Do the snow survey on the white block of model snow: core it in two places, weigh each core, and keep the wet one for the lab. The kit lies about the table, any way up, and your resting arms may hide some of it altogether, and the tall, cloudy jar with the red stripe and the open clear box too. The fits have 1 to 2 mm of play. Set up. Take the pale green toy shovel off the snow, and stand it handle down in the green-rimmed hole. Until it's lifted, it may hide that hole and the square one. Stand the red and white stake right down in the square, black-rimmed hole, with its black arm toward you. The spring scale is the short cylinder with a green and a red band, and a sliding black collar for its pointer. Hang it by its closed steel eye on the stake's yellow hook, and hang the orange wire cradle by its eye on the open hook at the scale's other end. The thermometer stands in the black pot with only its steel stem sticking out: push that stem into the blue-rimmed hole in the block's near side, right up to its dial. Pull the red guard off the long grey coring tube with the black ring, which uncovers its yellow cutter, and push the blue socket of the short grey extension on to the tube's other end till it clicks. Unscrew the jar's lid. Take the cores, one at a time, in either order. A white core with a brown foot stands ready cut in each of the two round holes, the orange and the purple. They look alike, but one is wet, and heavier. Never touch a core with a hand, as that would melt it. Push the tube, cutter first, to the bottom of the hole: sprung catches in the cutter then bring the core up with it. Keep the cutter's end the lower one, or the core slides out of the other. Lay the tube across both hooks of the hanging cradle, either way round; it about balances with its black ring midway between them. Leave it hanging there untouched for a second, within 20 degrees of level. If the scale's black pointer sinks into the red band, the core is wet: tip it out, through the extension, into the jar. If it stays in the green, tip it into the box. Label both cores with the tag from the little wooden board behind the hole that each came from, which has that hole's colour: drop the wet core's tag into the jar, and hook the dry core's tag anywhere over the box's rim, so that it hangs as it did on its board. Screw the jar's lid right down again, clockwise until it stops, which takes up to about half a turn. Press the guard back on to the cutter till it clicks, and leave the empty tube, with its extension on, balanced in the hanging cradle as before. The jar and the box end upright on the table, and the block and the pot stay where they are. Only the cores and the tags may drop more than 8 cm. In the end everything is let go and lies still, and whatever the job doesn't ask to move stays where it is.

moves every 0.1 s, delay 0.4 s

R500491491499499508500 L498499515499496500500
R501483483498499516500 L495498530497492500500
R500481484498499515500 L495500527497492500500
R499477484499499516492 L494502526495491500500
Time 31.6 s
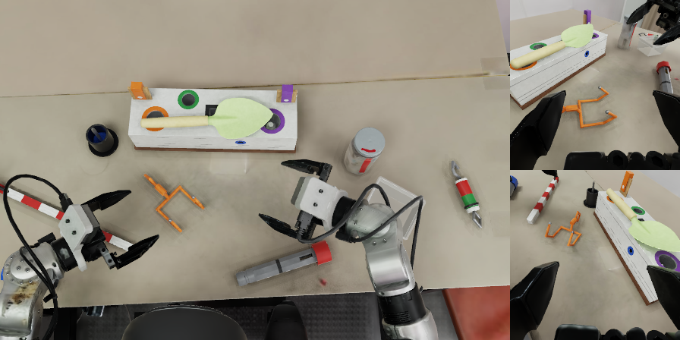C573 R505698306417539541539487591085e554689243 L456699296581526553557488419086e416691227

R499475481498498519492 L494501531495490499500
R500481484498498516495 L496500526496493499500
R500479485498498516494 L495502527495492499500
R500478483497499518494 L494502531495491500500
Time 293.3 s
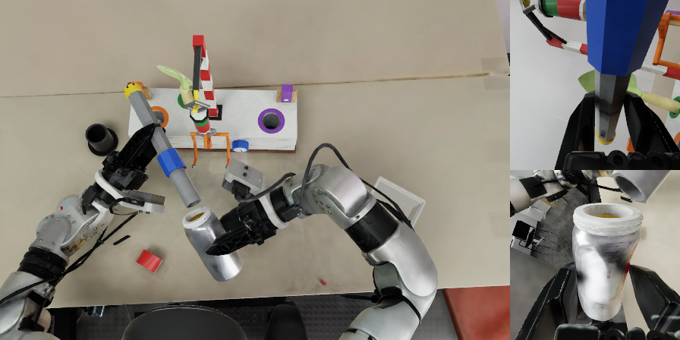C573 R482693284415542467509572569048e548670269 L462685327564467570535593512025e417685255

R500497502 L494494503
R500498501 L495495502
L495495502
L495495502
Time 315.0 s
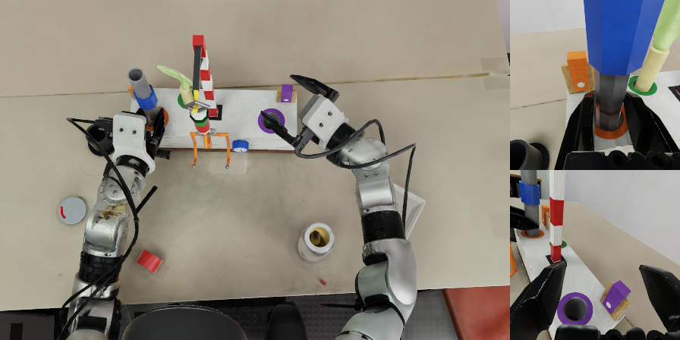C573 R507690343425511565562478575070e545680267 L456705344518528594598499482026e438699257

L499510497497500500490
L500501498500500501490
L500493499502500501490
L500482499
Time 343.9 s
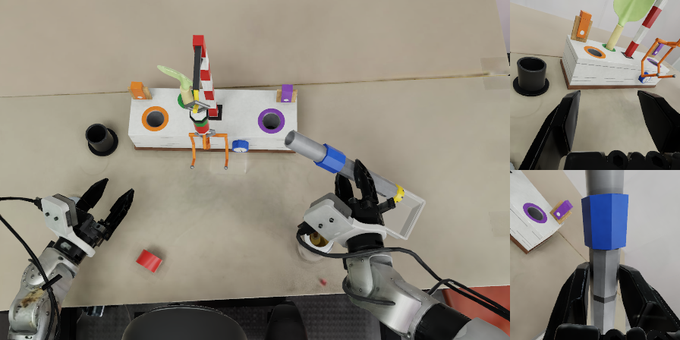C573 R537682310494522597563425521026e563642238 L444706310549516586583462460056e419693224

R530512489497504493490
R530513488498504492490
R533514485498505490490
R541517481498507487490
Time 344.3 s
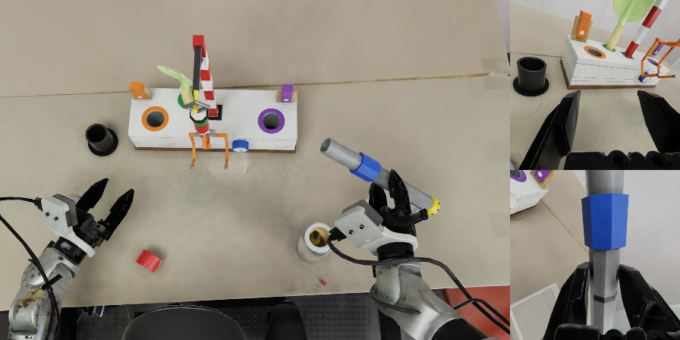C573 R549685308501524597559421519026e562639234 L444706310549516586583462460056e419693224

R530512485498505490490
R530514484498505489490
R532516481498505488490
R539519476497507485490
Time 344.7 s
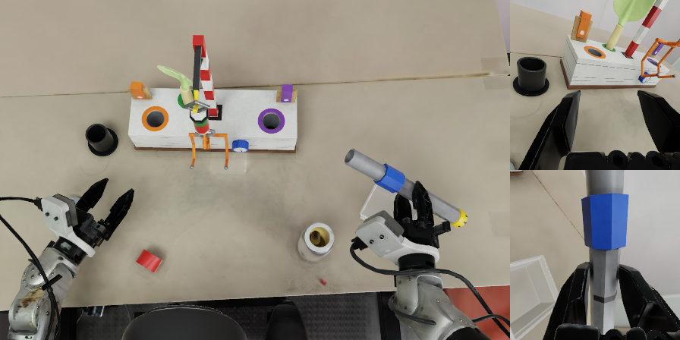C573 R560689303510524597550415516026e562639233 L444706310549516586583462460056e419693224

R538518475498506485490
R534517475498506485490
R530516477498505487490
R526513479498505488490
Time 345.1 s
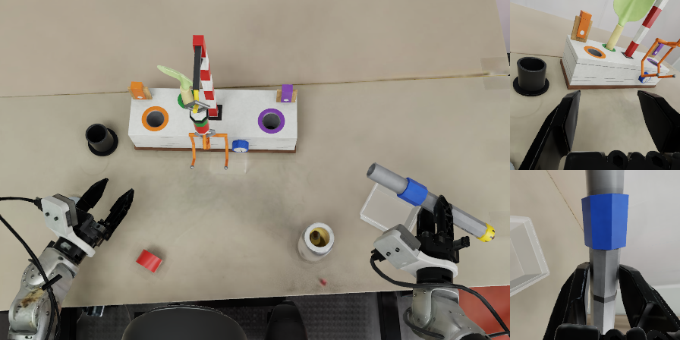C573 R568692299517523596541410514026e563640234 L444706310549516586583462460056e419693224

R519509484497503492490
R515510486497503494490
R513511487497503495490
R513513487497503495490
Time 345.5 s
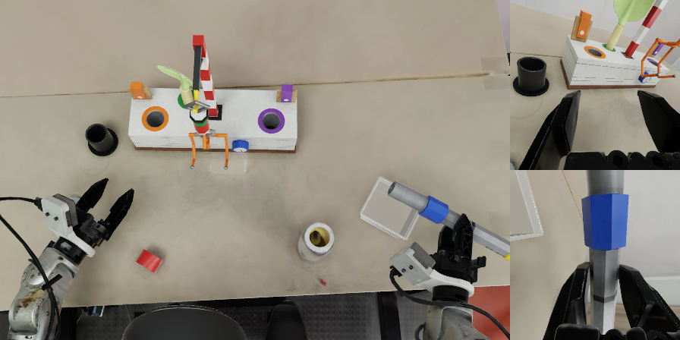C573 R578697294525519595529405511026e564643235 L444706310549516586583462460056e419693224

R513511487497503495490
R513510487497503495490
R512510488497503495490
R512510488497502495490
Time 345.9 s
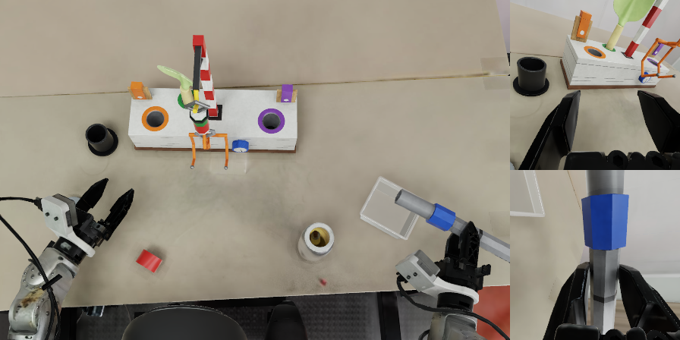C573 R581699291527517595523403510026e565646237 L444706310549516586583462460056e419693224

R512510488497502496490
R510507488497502497490
R508505490497502498490
R507504491496502498490
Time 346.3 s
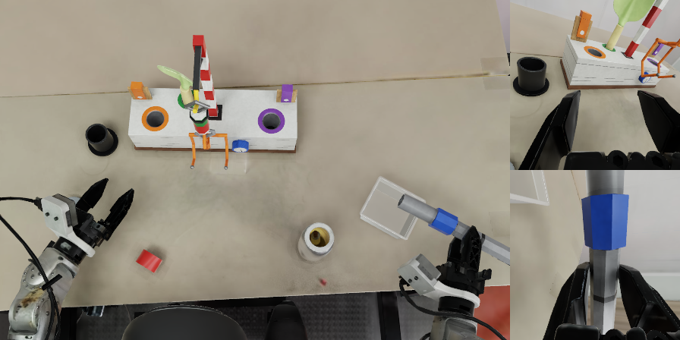C573 R582702290529515595520402510026e565648238 L444706310549516586583462460056e419693224

R507504491496502498490
R507504491496502498490
R506504491497502498490
R506504491497502498490
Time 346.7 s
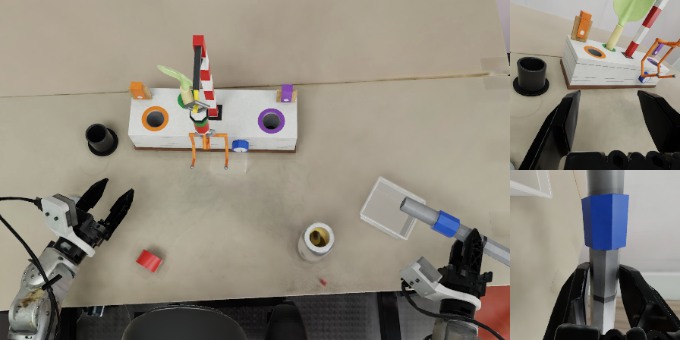C573 R583703290529515595519402509026e565649238 L444706310549516586583462460056e419693224

R506504491497502498490
R506504491496502498490
R506504491496502499490
R506504491496502499490
R507504491497502498490
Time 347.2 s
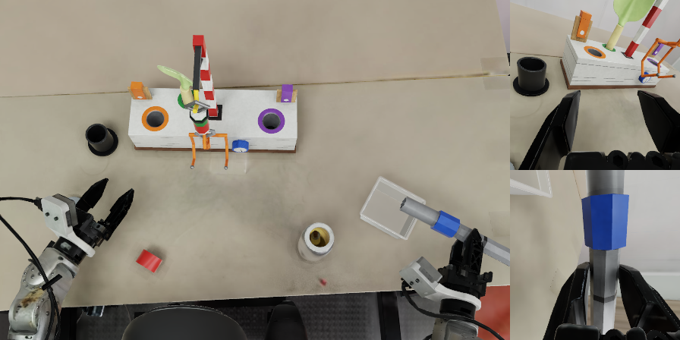C573 R584702290529514595518402509026e565650238 L444706310549516586583462460056e419693224

R507503491497502498490
R505503494492502492490
R503502497487503485490
R501502499484503480490
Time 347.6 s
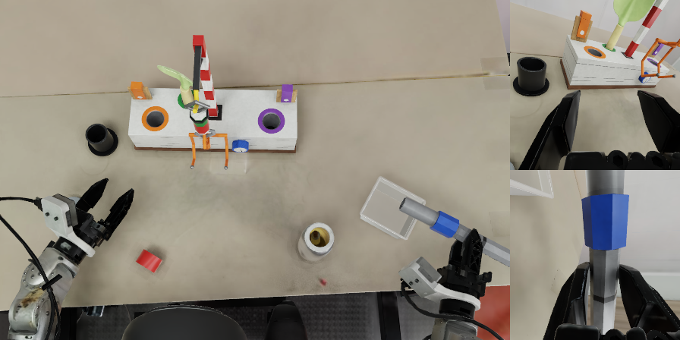C573 R583703290529515595518402510026e565649238 L444706310549516586583462460056e419693224

R500503499483504479490
R499501499483503478490
R497498499484502477490
R496497498484502477490
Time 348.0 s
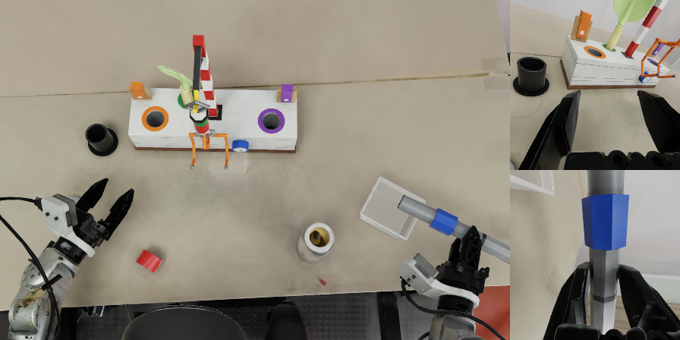C573 R583702291532517593510402515026e565648238 L444706310549516586583462460056e419693224

R495496498485502477490
R493495499485501477490
R493493500485501476490
R498495498490501484490
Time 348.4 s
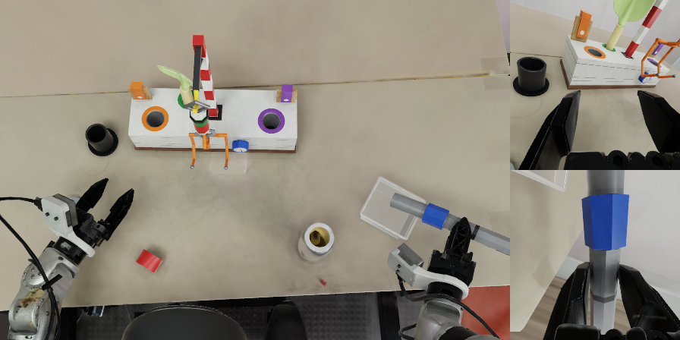C573 R580701293538523589487406530026e565647239 L444706310549516586583462460056e419693224

R502498496495501491490
R505500494497501496490
R504501495498501498490
R503502495
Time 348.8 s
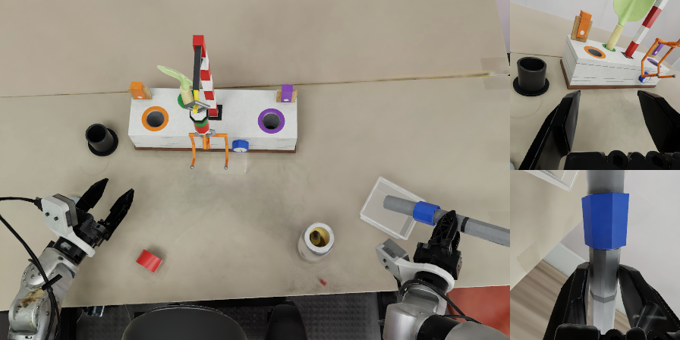C573 R576699295544526586465417543026e565649242 L444706310549516586583462460056e419693224

R504503495
R509499492498501498490
R513495490498501498490
R515492488497501499490
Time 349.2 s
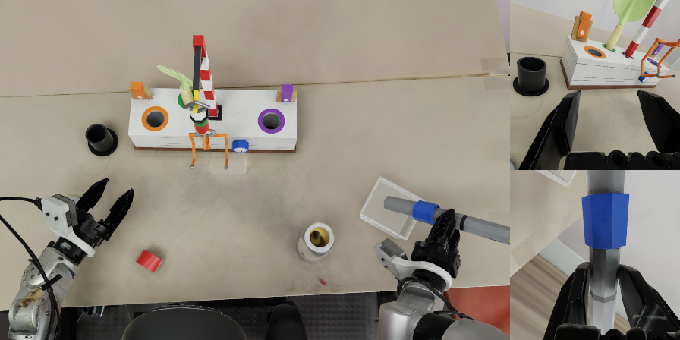C573 R576698295546526585462419545026e565649242 L444706310549516586583462460056e419693224

R513492489
R512493489
R512494490
R513494489
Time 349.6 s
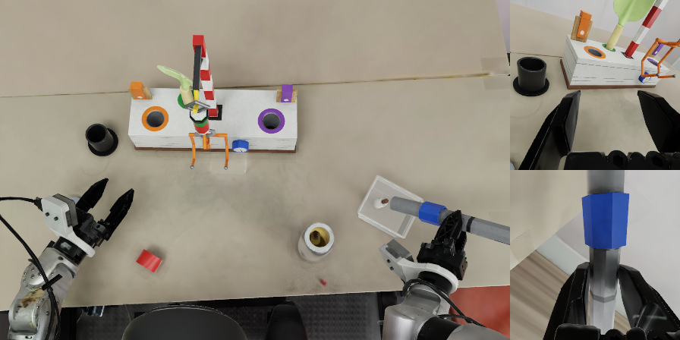C573 R579696294547525585462419545026e565647240 L444706310549516586583462460056e419693224

R514493488
R511497490
R507501493
R504504495
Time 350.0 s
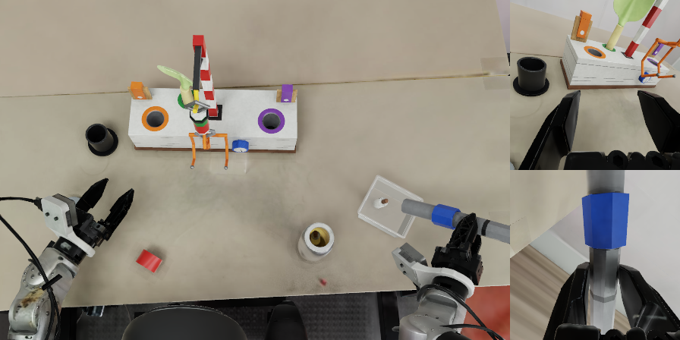C573 R582691292546525585462419545026e563642235 L444706310549516586583462460056e419693224

R505504494497501498490
R505503494498501498490
R505503494498501498490
R506503493497502498490
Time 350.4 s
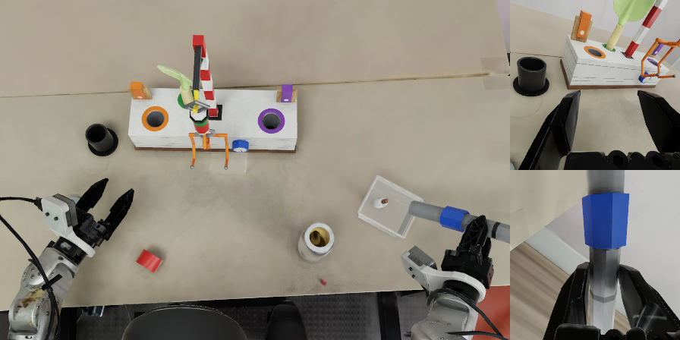C573 R584689291545526585462419544026e562639232 L444706310549516586583462460056e419693224

R506504493497502498490
R506504493497502499490
R505504494497502499490
R505504494497502499490
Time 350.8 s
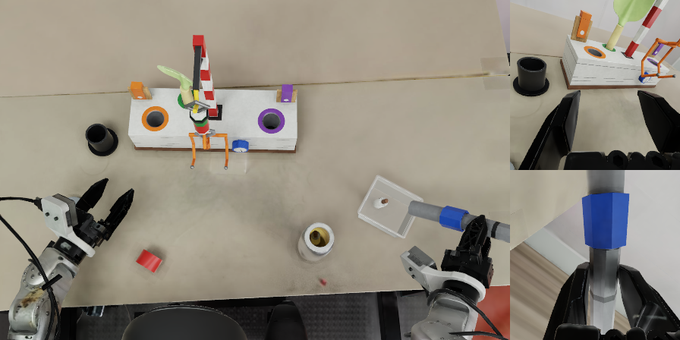C573 R584689291545525586462419544026e562639232 L444706310549516586583462460056e419693224

R506503493497502498490
R505503494498501498490
R505503494
R505503494498501499490
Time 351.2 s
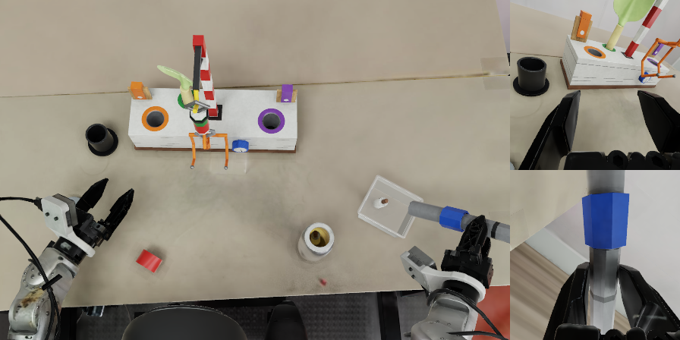C573 R584690291545526585462419544026e562639232 L444706310549516586583462460056e419693224

R505504493497502499490
R505504493497502499490
R506503493497502498490
R506504493497502499490
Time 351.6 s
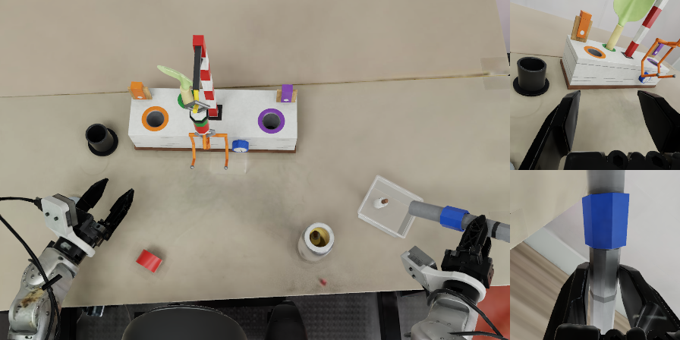C573 R584689291545525586462419544026e562639232 L444706310549516586583462460056e419693224

R506504493497502499490
R504500500495502504490 L502498492506501505500
R502496507492502508490 L504495483512501511500
R497501517491501514490 L506492478517503515500
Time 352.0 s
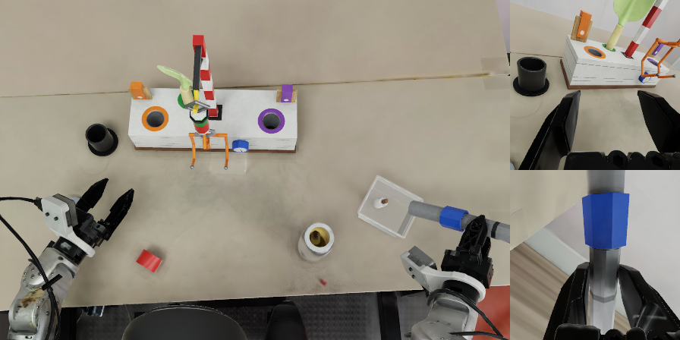C573 R584689291545525586462419544026e562639232 L444706310549516586583462460056e419693223

R491512522490499517490 L507490478518504516500
R488518523489499519490 L506490479518504517500
R487519521489500520490 L506492479517505518500
R483517520489499520490 L505492480516506518500
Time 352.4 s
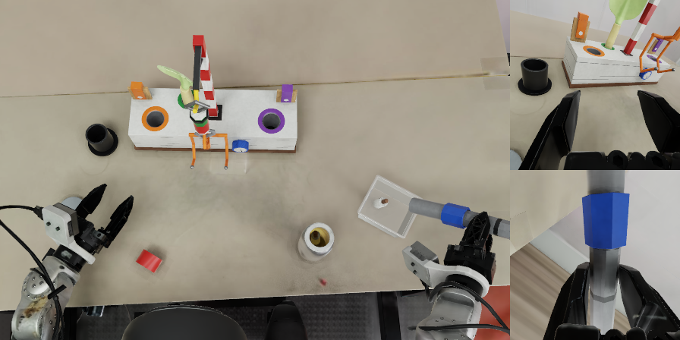C573 R583688294543534583470418549026e561637231 L444705305548512587586474457056e420693219

R480516520489499521490 L504493480516507518500
R477514519490498520490 L500496480514507518500
R475512518491498520490 L499497481514507518500
R473510516491497520490 L499498481513508519500
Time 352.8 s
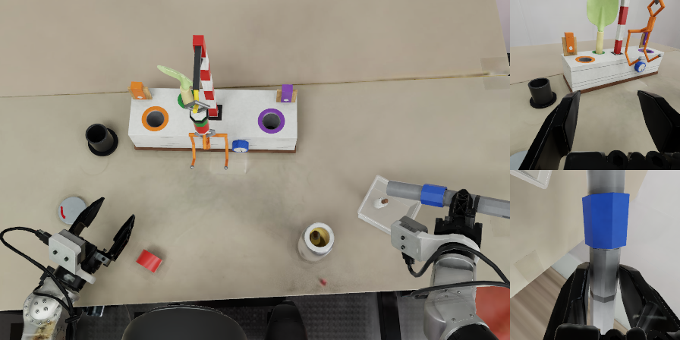C573 R577693302531550580486419556026e562638232 L445703299550506587587497450056e422692213

R472508516492497521490 L498499482512508519500
R470505515492496521490 L497500482510509519500
R469503514493495521490 L496501483510509519500
R468500513494494521490 L496501484509510519500
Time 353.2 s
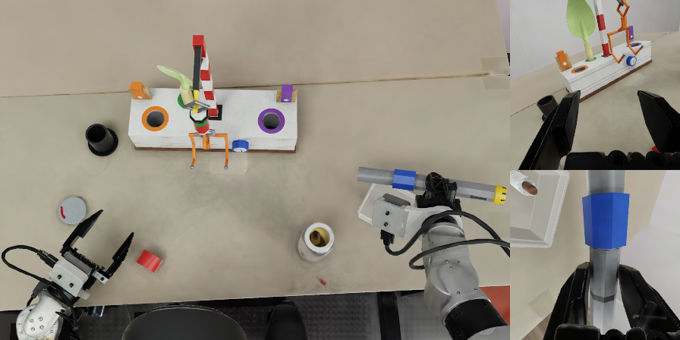C573 R567698310513565575502424565026e563642237 L445701293556503583580525445056e423690209

R467499512495493521490 L495502484509510519500
R467495511496493521490 L495503485508510519500
R467493510496492521490 L494503485508510519500
R468490509497492521490 L494504486507511519500
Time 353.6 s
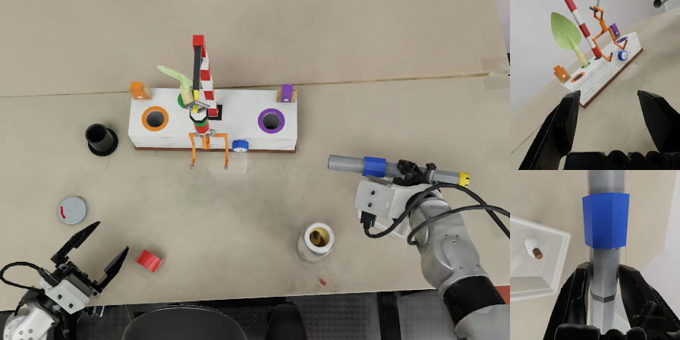C573 R553700316488572568516434573026e564645243 L444700287565506576563552443056e422689209

R469489509498491521490 L494503487506511519500
R472486507500491521490 L494504489506511518500
R473486505501490521490 L494504489506512518500
R477485503502490521490 L494504490505512518500
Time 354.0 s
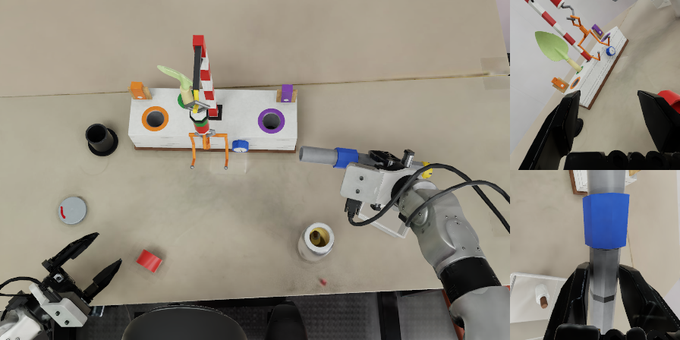C573 R541699319464570561523443579026e563648248 L442700282572514568540571442056e420687210

R478485502503490521490 L494505490505512518500
R483485501505490521490 L494505491505512518500
R486485499506490521490 L494505492504512518500
R492487497508491520490 L494506492504512518500
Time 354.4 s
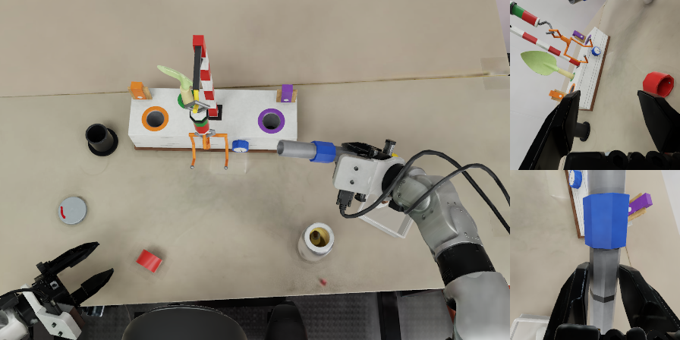C573 R531697321443561555525449583026e562652252 L441701279577525559518581444056e417685212

R496490496510492519490 L494505493504512518500
R501495494511493518490 L495506494504513518500
R504498493512494517490 L495506495503513518500
R507496496509497511490 L496506496503513517500
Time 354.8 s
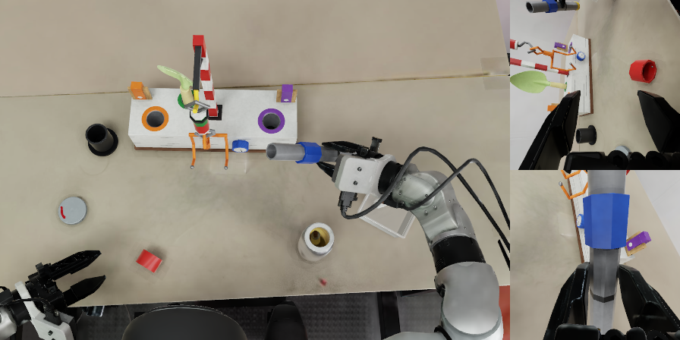C573 R524694320423544547525453585026e561659256 L440702277578539549490585448056e413683215

R508494500506500505490 L497507496503513517500
R507494501503502501490 L498507496504513517500
R504498501 L499507496504514518500
R504499500 L500507497504514518500
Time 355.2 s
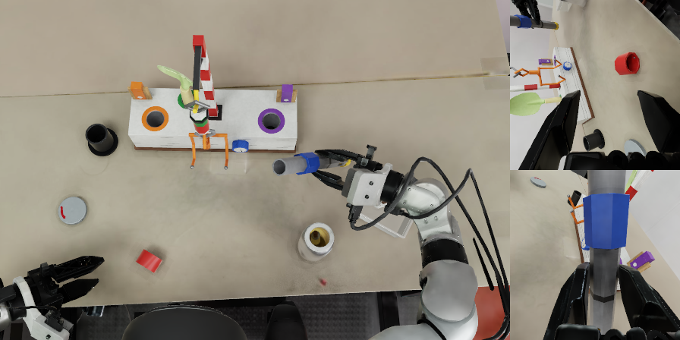C573 R522695316411520541527450583026e558669258 L439704275575555537460582458056e410680219

R504500500 L501506498503514517500
R503500500 L502507498503514517500
R504500500 L502508498503514517500
R503500500 L504509499504514517500
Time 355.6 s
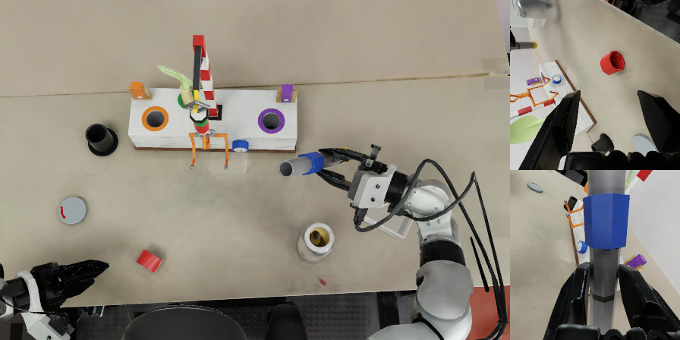C573 R523693317411518542528448581026e557670259 L439706274568567529440574470056e409679222

R503500500 L504509499503514517500
R504500500 L505509500503514516500
R504501500 L506509501503514516500
R504501500 L508510501504515516500
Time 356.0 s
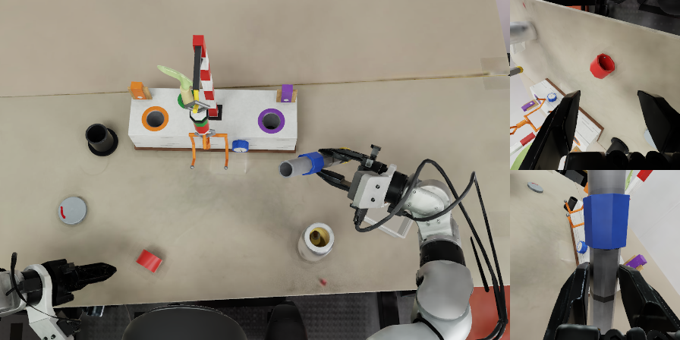C573 R523693317411518542528448581026e557671259 L440707274558579522422561487056e407677227

R503500500 L508510501504515517500
R503500500 L509510501504514516500
R503500500 L510511501504514515500
R504500500 L511511501504513514500
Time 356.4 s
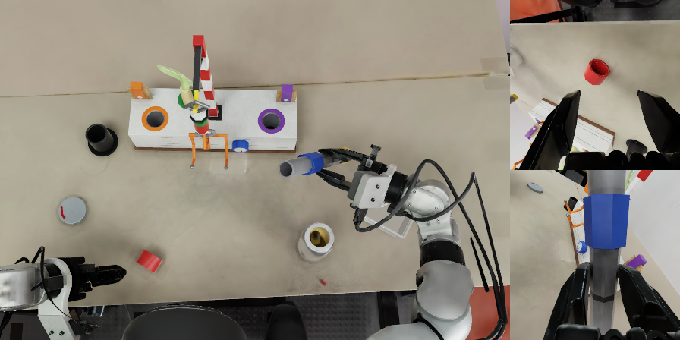C573 R523694317411518542528448581026e557671259 L443710275543589518410542509056e407676233

R503500499 L510511501503512514500
R503500500 L509510501503510512500e501492519
R504500500 L508509501502509510500e501492517
R504501500 L507509500501507508500
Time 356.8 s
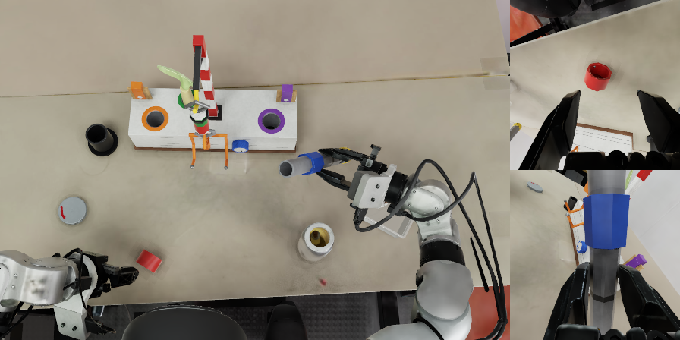C573 R523694317411518542528448581026e557671259 L446712276531593518407525527056e407675238

R503500499 L508508500501506506500
R503500500 L506508500501505506500
R503500500 L506506501501505506500e503496514
R504501500 L506506501501505506500e503494514
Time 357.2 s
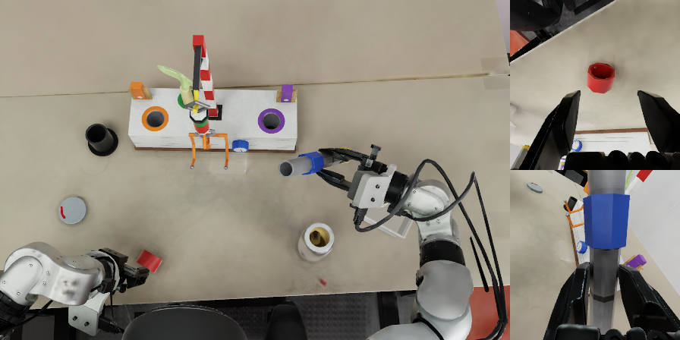C573 R523693317411518542528448581026e557671259 L450714278520596521409510541056e407674245

R503500499 L503505499500503504500
R503500500 L502505497
R503500500 L500502499
R504501500
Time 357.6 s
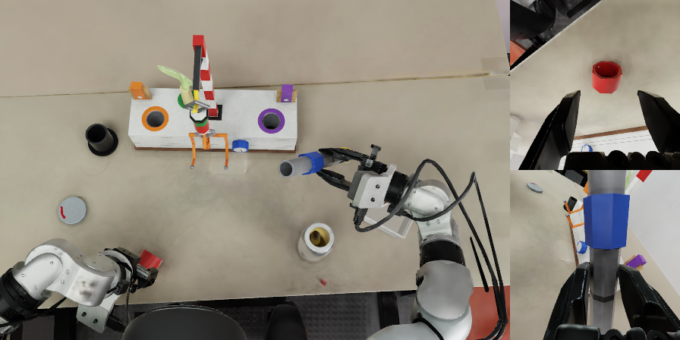C573 R523693317411518542528448581026e557671259 L452715279515596523412502548056e409674250

R503501499
R503501500
R503500500
R504501500
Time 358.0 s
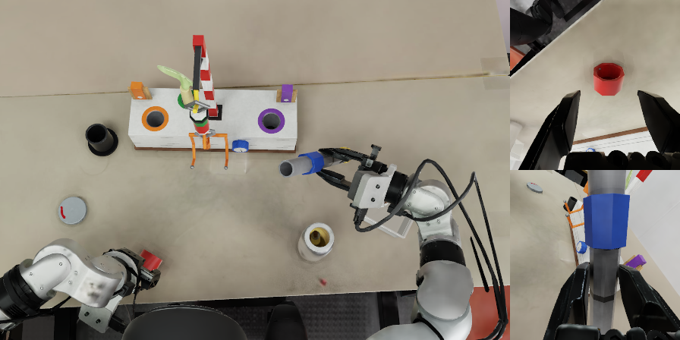C573 R523693317411518542528448581026e557670259 L453716278513597523414500550056e409672251

R503500499
R503500500
R503500500
R504501500
R503501499
R503501499 L501510503
R503501500 L503519507501500500500
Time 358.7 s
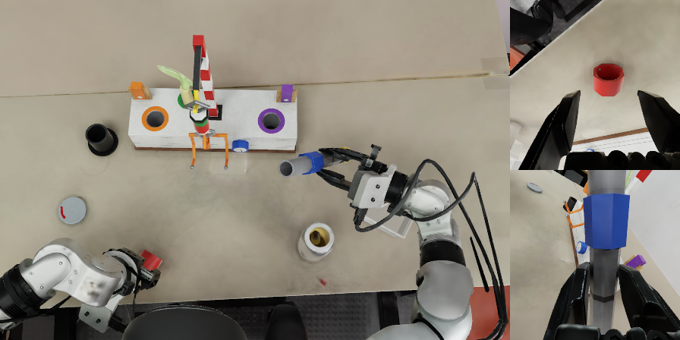C573 R523693317411518543528448581026e557670259 L453716278513597522413500550056e409673251

R504501500 L503525508
R504501500 L501524509
R503500500 L500520507
R503500500 L500517505
R503500500 L500510502
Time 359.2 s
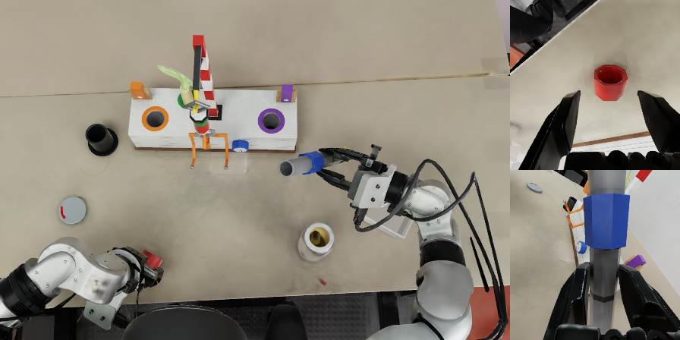C573 R523693317411518542528448581026e557670259 L454720280514596522413501550056e410676251

R504500500 L500505501
R503500500 L500501500501500500460
R503500500 L501501499501501500460
R503500500 L501500499501501500460
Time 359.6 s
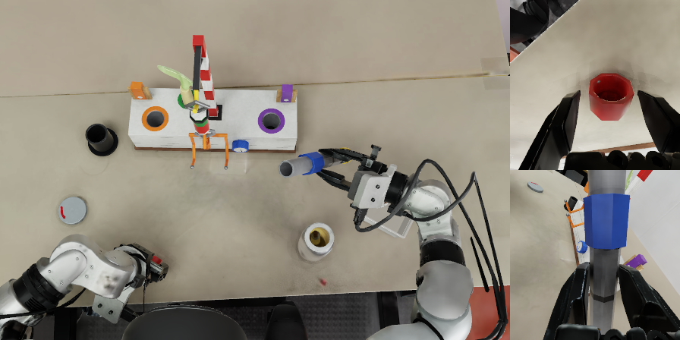C573 R523693317411518542528448581026e557671259 L454727282513596523413500549056e413681251

R504500500 L502499500501501500464
R503500500 L502499499500501499464
R503500500 L502499499500501499464
R503500500 L502488499
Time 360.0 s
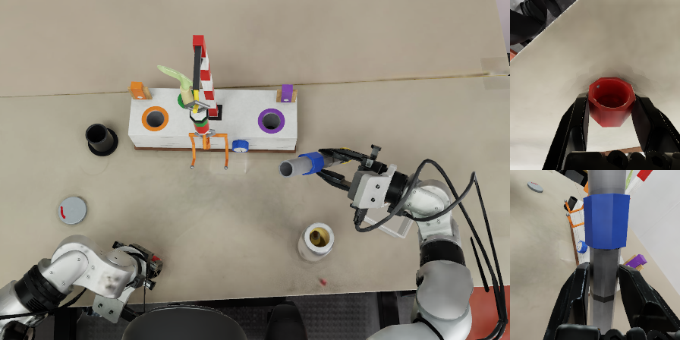C573 R523693317411518542528448581026e557671259 L454728282512596524413499549036e413682251

R504500500 L501477499
R503500500 L502469498
R503500500 L504469496
R503500500 L504480495e495480506
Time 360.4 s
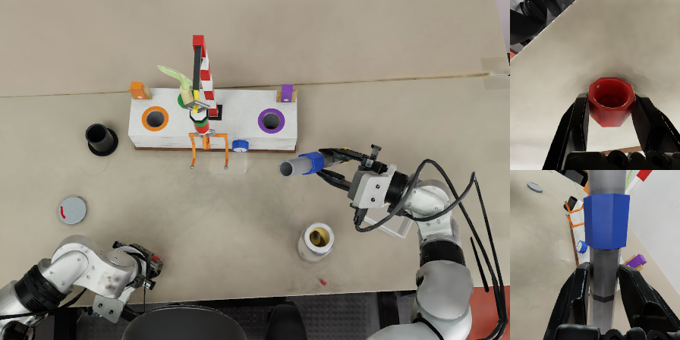C573 R523693317411518542528448581026e557671259 L454727282512596524413499549036e412680252

R503500500 L503492495e497488502
R503500500 L502500495
R504500500 L503500497
R504501499 L501499499
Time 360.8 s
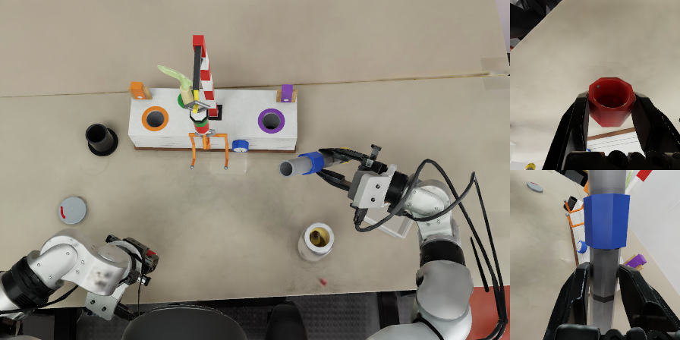C573 R523693317411518542528448581026e557671259 L454717283512596525413498549036e411675254

R503500500 L501499499
R503500500
R504500500
R504500500
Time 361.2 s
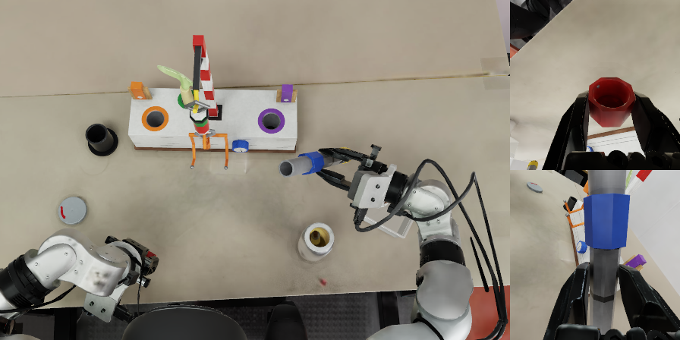C573 R523693317411518542528448581026e557671259 L454716282512596524413499550036e410672254

R503500500
R503500500
R504500500
R504500500
R504501500
R499487495499498502490 L504501502497496497490
R493473491499495504490 L508503504493492493490
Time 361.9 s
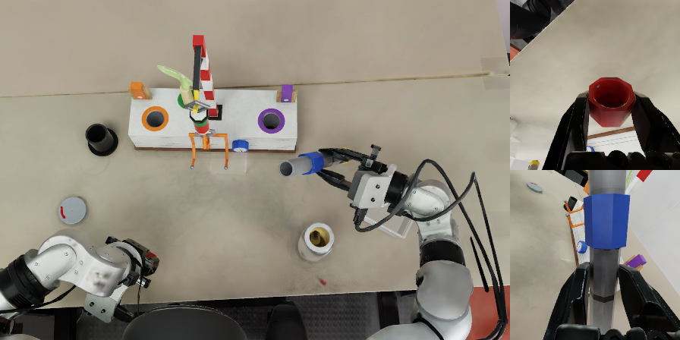C573 R523693317411518542528448581026e558669258 L454716282513596523413500550036e410672255

R491467489499495505490 L509504504491491491490
R488465488499494507490 L510503503490491490490
R488464488499494507490 L510502504491491490490
R487461488499493508490 L511502505491490490490
R486462486499492508490 L511501505491490490490
R484462485499492508490 L512500505491490489490
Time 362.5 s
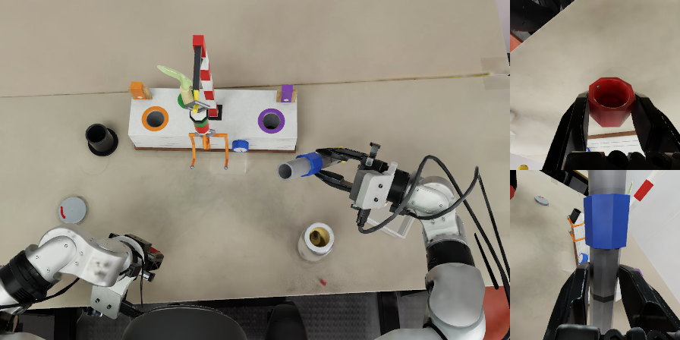C573 R521686314409516537525449583026e560665257 L456717283518597518410509543036e411673255

R484462484500492508490 L512500506491490489490
R482464482501491508490 L513499506492490488490
R481465481502489508490 L513498507492490488490
R480466480502489508490 L512497507493491488490
